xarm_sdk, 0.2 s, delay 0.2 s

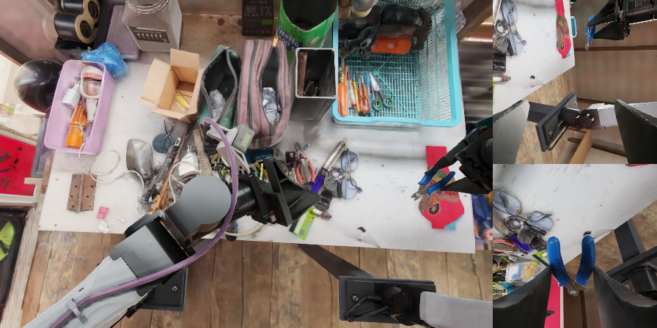R 280 -356 188, -7 2 -100, -77 -64 5, 43. L 226 -37 271, 45 -82 -34, -11 -43 89, 87. Camera 197 41 706, 18 2 -98, 5 -100 -2
right.set_servo_cartesian([279.6, -356.3, 187.9, 177.4, 3.5, -50.6])
right.set_gripper_position(416)
left.set_servo_cartesian([226.0, -37.1, 270.6, 111.1, -16.5, 22.5])
left.set_gripper_position(850)

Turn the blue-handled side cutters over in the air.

right.set_servo_cartesian([302.7, -311.6, 224.2, 179.3, 0.9, -63.0])
right.set_gripper_position(0)
left.set_servo_cartesian([236.3, -161.6, 229.5, 95.3, -2.2, 26.3])
